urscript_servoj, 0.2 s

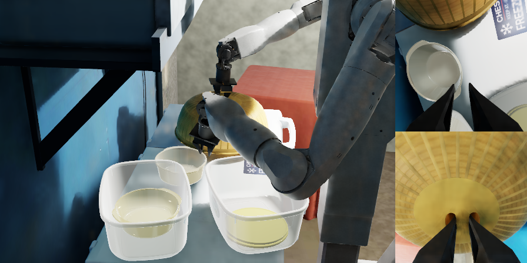R joints -38 -72 62 107 16 -20 70, 474 -358 174, 4 1 -100, 96 26 4, 22. L joints 28 29 -55 -101 -36 35 74, 486 -14 124, 9 -30 -95, -96 24 -17, 29. Camera 266 1472 916, 15 -89 -43, -99 -16 0
servoj([-0.6661, -1.2502, 1.0862, 1.8757, 0.2719, -0.3435, 1.2263]) # right
rq_move(192) # right
servoj([0.4854, 0.4976, -0.9537, -1.7571, -0.6217, 0.6062, 1.2891]) # left
rq_move(174) # left

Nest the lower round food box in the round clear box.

rq_move(255) # right
servoj([0.4864, 0.4904, -0.9641, -1.7411, -0.6253, 0.5902, 1.2799]) # left
rq_move(170) # left
